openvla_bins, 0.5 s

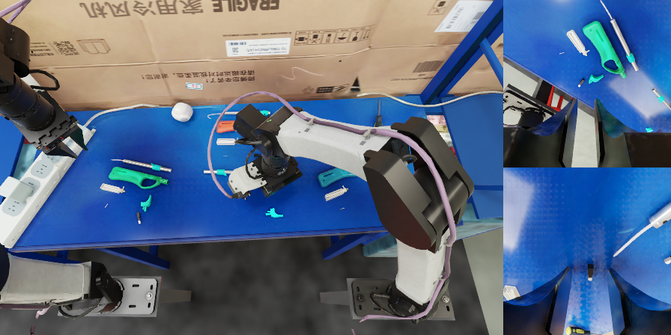R 82 15 744, 1 40 92, -53 -77 35, 39. L -352 -39 584, -10 27 96, 72 -65 26, 19. Camera 702, -1 -41 -91

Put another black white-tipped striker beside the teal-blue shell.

129 132 133 124 131 126 0 128 128 128 128 128 128 52
